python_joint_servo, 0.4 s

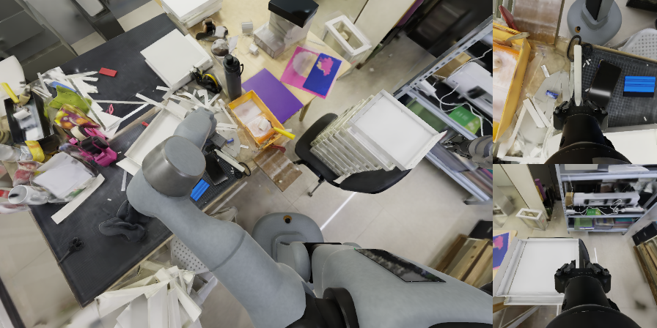R joints 64 13 -108 117 151 -1 77, 449 -474 220, 36 -40 -85, -74 -67 0, 24. L joints 137 46 -43 -71 -19 -28 37, 484 462 18, -3 -4 -100, -80 60 0, 22. Camera 200 311 872, 25 0 -97, 1 -100 0
right.servo_j([1.118, 0.228, -1.886, 2.045, 2.632, -0.021, 1.340])
right.gripper.move(0.024)
left.servo_j([2.389, 0.805, -0.743, -1.237, -0.333, -0.490, 0.654])
left.gripper.move(0.022)

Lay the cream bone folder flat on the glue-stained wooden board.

right.gripper.move(0.026)
left.servo_j([2.268, 0.759, -0.749, -1.294, -0.332, -0.499, 0.759])
left.gripper.move(0.000)
